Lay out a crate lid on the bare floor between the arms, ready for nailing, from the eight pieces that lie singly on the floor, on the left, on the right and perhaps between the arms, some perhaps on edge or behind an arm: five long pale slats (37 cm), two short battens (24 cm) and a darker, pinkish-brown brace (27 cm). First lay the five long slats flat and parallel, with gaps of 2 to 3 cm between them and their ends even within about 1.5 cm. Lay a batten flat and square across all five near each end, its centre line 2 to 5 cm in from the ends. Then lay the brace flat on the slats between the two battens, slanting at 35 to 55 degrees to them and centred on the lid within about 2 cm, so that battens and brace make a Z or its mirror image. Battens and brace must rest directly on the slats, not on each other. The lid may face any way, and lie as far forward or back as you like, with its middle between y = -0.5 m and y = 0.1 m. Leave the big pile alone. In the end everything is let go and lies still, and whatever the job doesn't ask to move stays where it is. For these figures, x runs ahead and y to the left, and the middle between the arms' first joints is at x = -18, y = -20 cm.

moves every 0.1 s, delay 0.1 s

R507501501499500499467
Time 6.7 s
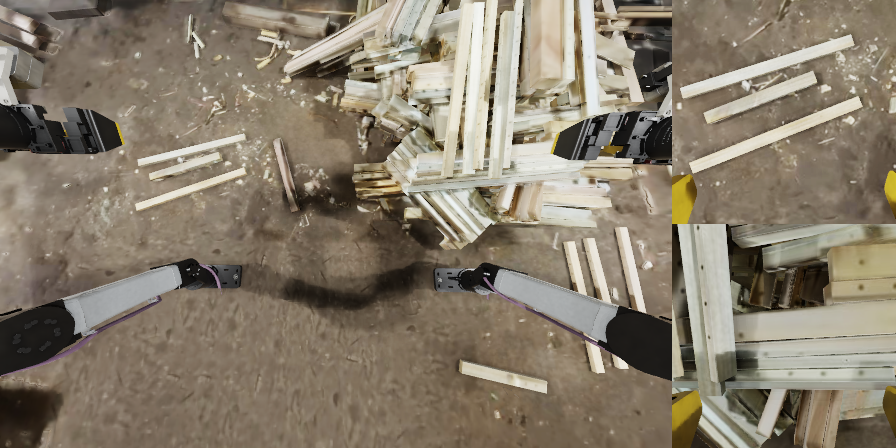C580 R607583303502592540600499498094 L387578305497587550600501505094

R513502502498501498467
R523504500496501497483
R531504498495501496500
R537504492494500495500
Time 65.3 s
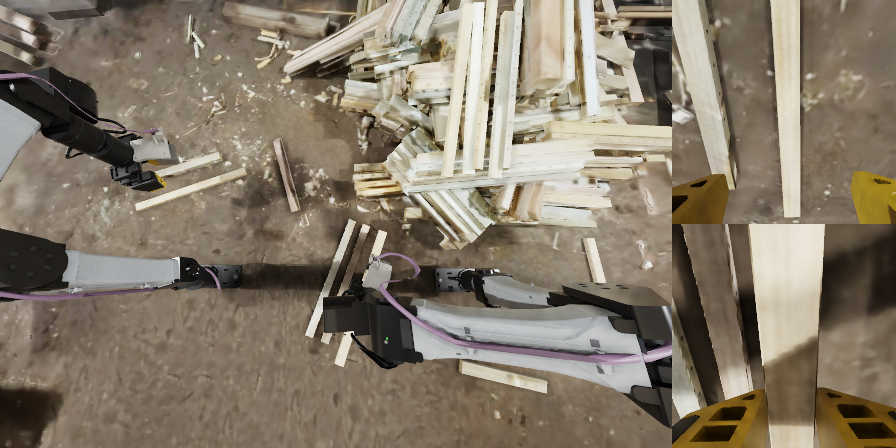C580 R512638226499600494594499467023 L378622304502600500539500408061

R502515506503501497490 L502501499
R502515507503501497490 L502501499
R502515507503501497490 L502501499
R502515507503501497490 L502501499
R502515506503500497490 L502501500
R502515506503500497490 L502501500
R502514506502500497490
R502511506502500498490
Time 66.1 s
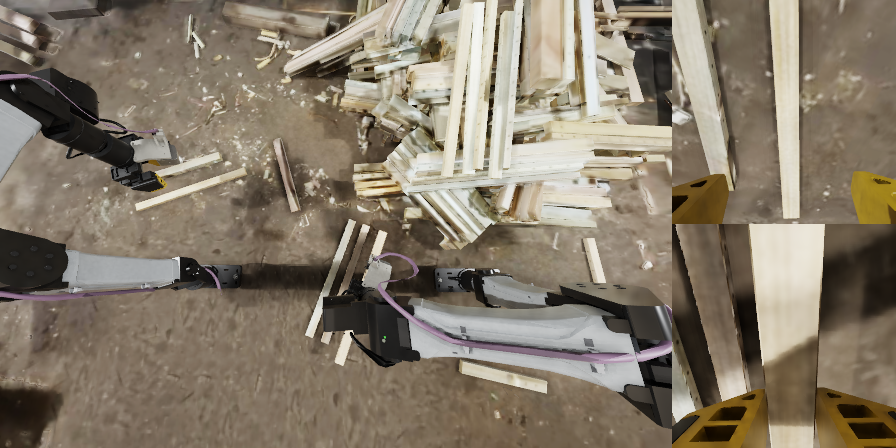C580 R512639226500600494594498466023 L378622303502600500539499408061

R502510506502500498490
R502510505502500498490
R502510505502500498490
R502510505502500498490
R502510505502500498490
R502510505502500498490
R502510505502500498490
R501509505502500498490
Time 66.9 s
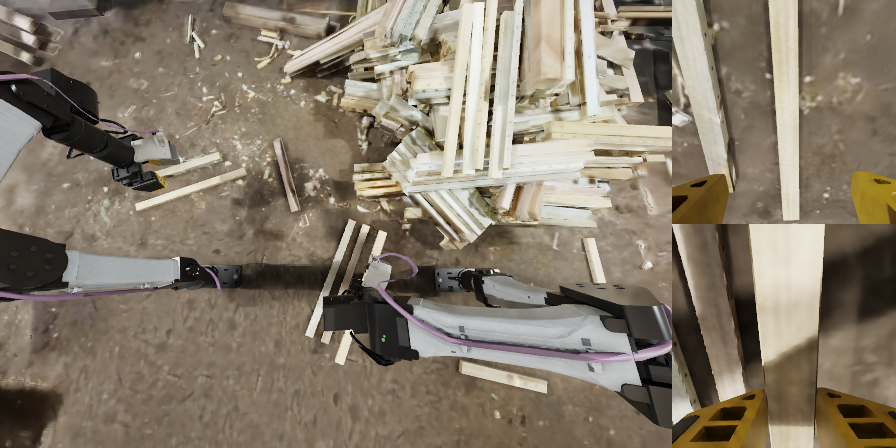C580 R512640226501600494594498466023 L378622303503600500539499408061

R500505505
R499502504
R499500503
R500500503
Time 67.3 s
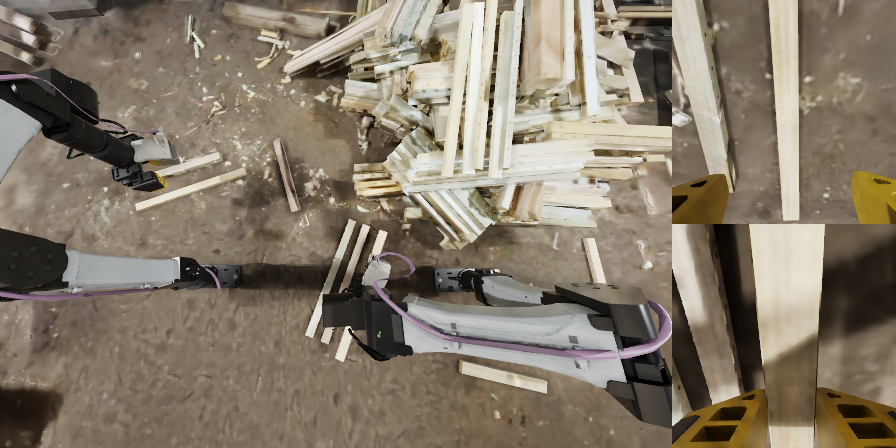C580 R512642227502600495594497466023 L378622303503600500539499408061

R500500502
R500500502
R500500503
R500500503
R500500503
R500500503
R501508505 L500508500500500500490
R502516506 L500516500500500500490
R502521505 L500528500500499500494
R499522503 L499535503
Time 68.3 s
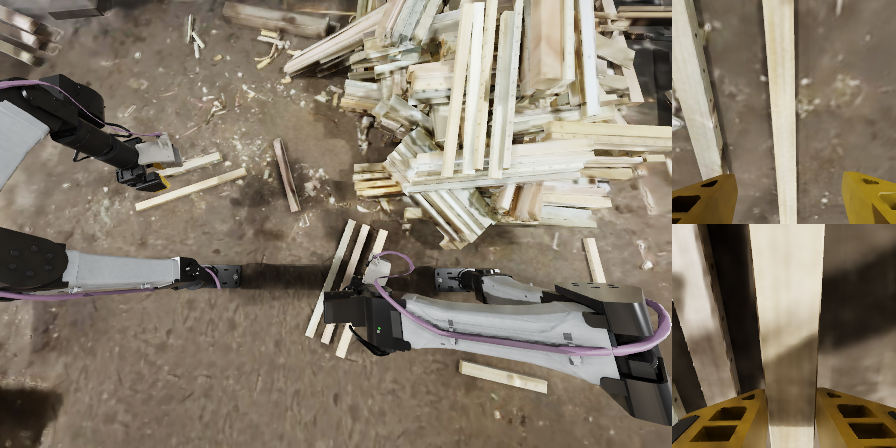C580 R514646228503600495594496465023 L379627302503600498539497408052

R496517501 L498539505
R495513501 L497537508504499501500
R495507501 L497525510505499502500
R496504501 L497520511505499502500
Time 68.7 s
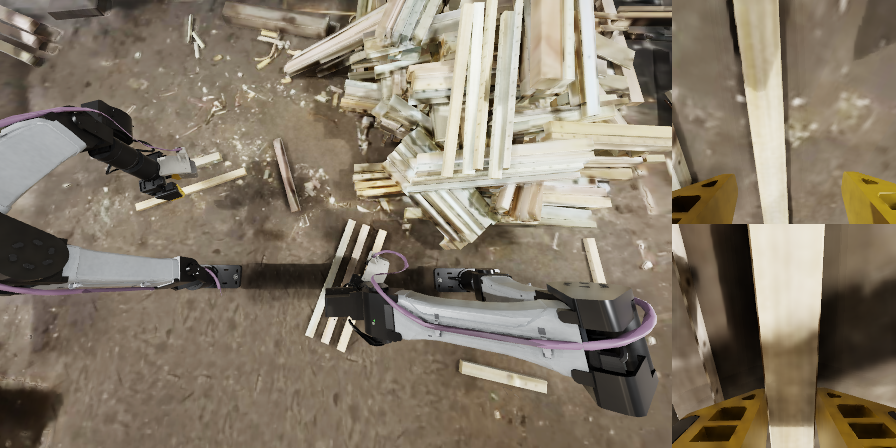C580 R513650228502600496594496465023 L379640301504600496539495408052

R498502501 L497516510505499502500
L497517507503499501500
L498513505
L498510506
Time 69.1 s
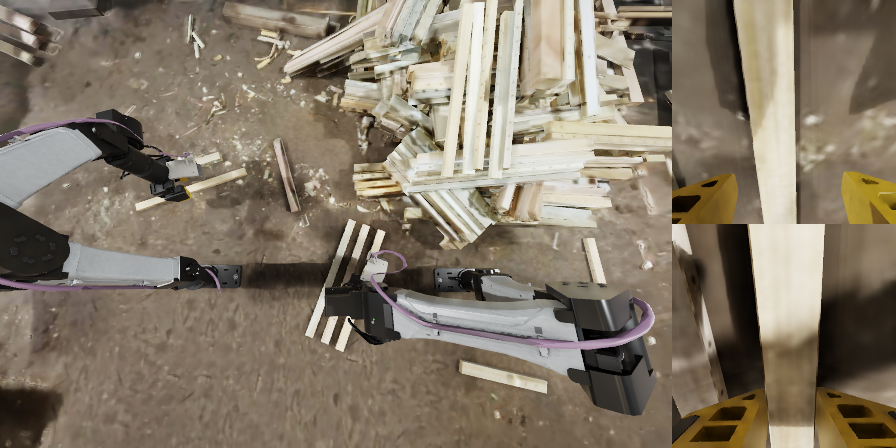C580 R513651229501600495594497465023 L379645302503600498539497408052

L498508505
L498508503
L499508502
L499508502
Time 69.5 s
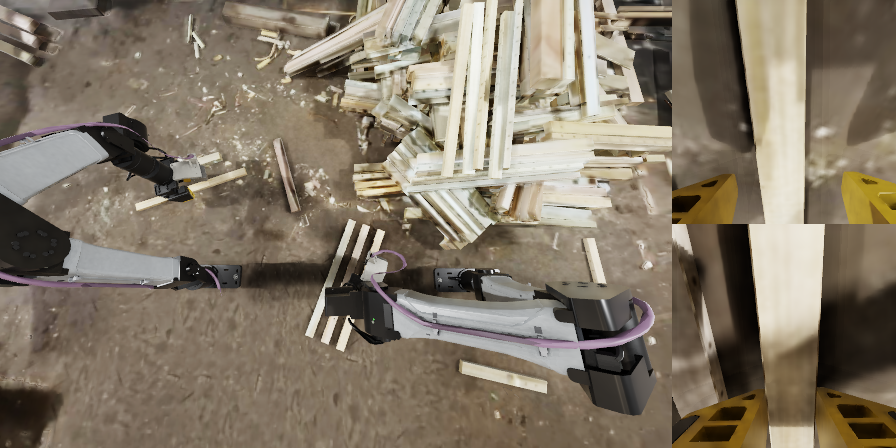C580 R513651229501600496594497466023 L378648302503600499539498408052

L499508502
L499507502
L499504502
L499501503
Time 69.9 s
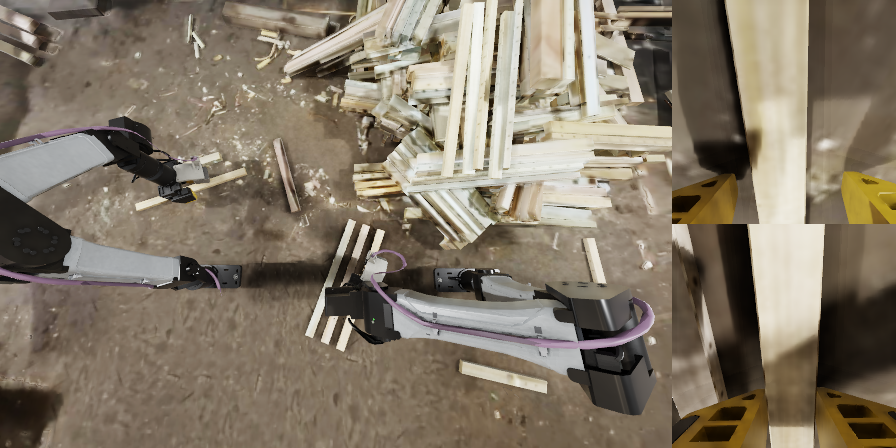C580 R513651229501600496594497466023 L378650302503600499539498408052

L499500502
hold
hold
hold
R500500500500500500514 L500500501501499500460
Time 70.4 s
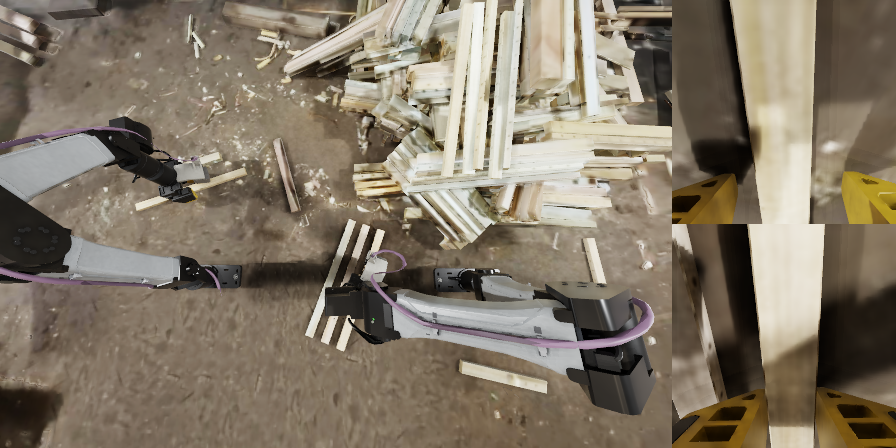C580 R513651229502600496594497466023 L378650303503600500539499408052

R500500500500500500510 L500500501501499500460
R500500500500500500507 L500500500500499500476
L500499500500499500487
L500499500500499500487
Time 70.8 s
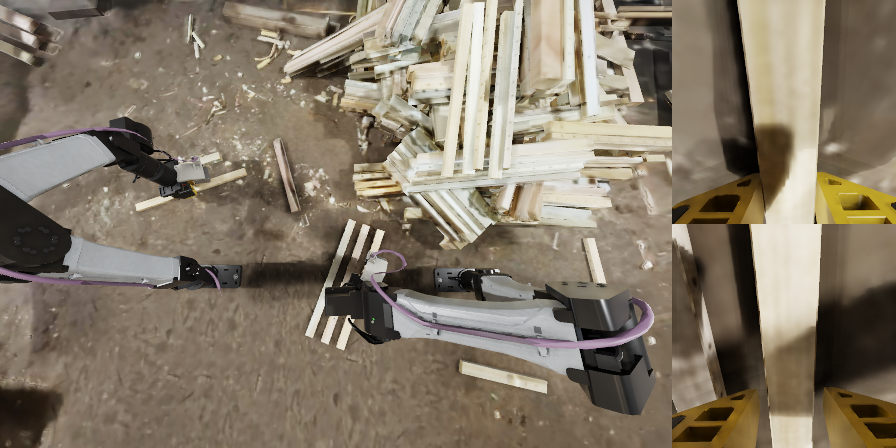C580 R513651229502600496594497466033 L378650303503600500539499408023

L500499500500499500487
hold
R500494500 L500493500
R500488500 L500487500
R500475500 L500474500
R500462500 L501461501
R502452504 L504450501
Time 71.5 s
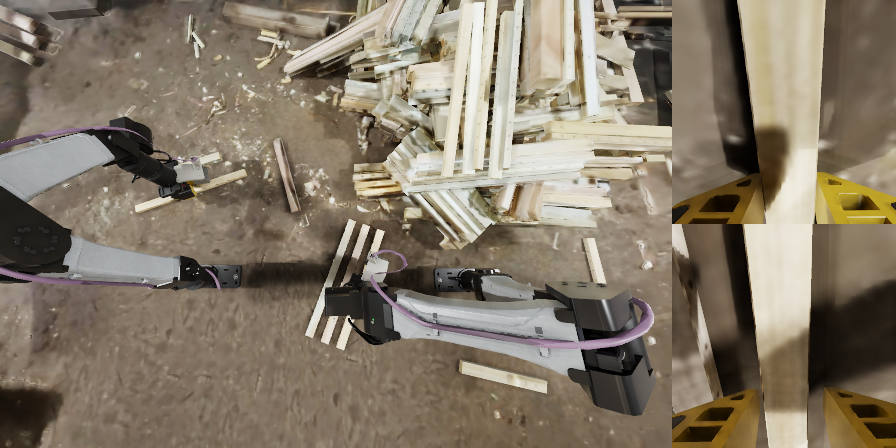C580 R513649229503600496594495466033 L379648302503600498539497408023

R508446507 L509446497503500501490
R511458506 L508459494
R509472503 L507474494
R506485500 L504486496
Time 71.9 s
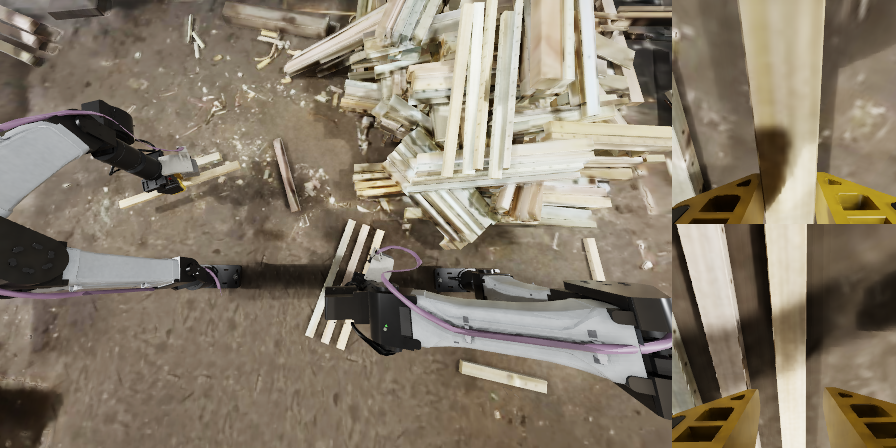C580 R514638231502600496594497465033 L380637302503600500540499408023

R503489499 L502489499
R501489499 L501489502
R499489499 L501489503
R499489499 L501489504503500501490
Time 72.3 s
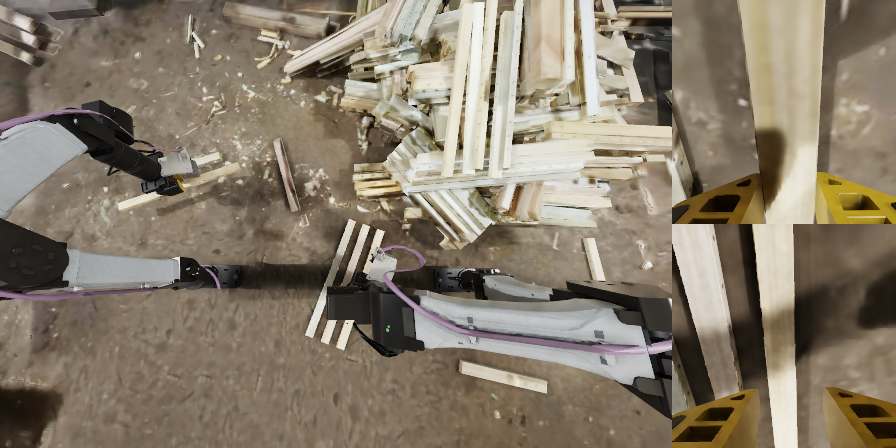C580 R515638231503600496594496466033 L380637301503600498540497408023

R499489499 L501489504503500501490
R499489499 L501489504503500501490
R499489499 L501489504503500501490
R499489499 L501489504503500501490
R498489499 L501490504503500501490
R498491499 L500490504503500501490
